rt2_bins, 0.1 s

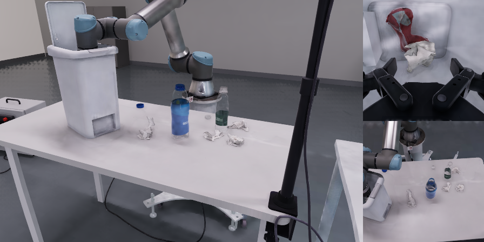R 663 51 135, -2 -16 -99, 14 -98 16, 88. Camera 1030 1127 484, -56 -72 -40, -79 61 0

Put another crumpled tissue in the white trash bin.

0 132 131 145 131 128 128 0
